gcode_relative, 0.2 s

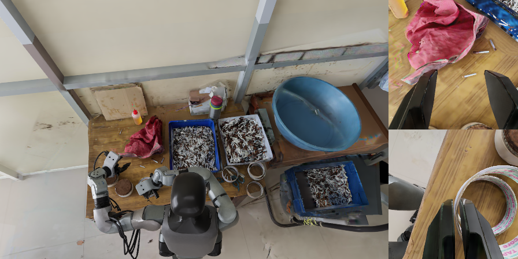R 124 201 76, -30 41 -86, 83 55 -3, 4. L 250 325 143, 68 -45 -57, -54 -84 1, 47. Camera -121 1 1166, 48 1 -88, 5 -100 2

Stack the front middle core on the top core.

T1 G91 G1 X-0.6 Y0.2 Z-8.8 A0.1 B0.1 C0.0 S0.0
T2 G91 G1 X0.0 Y0.0 Z0.0 A0.0 B0.0 C0.0 S47.3
